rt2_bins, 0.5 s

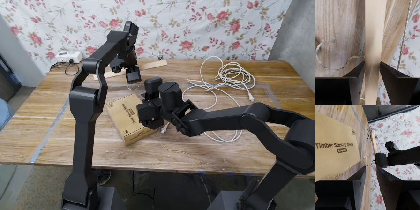R 342 94 159, 72 63 -30, 35 5 94, 20. L 556 166 139, 52 1 -85, 83 24 51, 26. Camera -133 19 627, 68 3 -73, 4 -100 -1

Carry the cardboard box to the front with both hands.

0 136 132 127 132 150 125 189 147 133 124 138 111 114 188
